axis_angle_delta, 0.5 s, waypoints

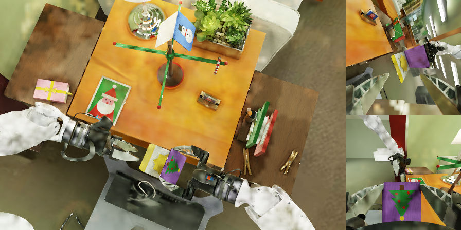R 312 -15 225, 0 96 -29, 100 0 -1, 95. L 301 107 174, 9 -95 -28, -32 -30 90, 78. Camera 224 -60 1336, 20 9 -98, 39 -92 0

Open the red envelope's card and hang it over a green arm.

right rotation: -0.29 0.73 0.62 0.1; gripper: 5.4
left position: -0.1 -1.2 2.2; rotation: 0.61 -0.73 -0.30 21.3; gripper: 7.8
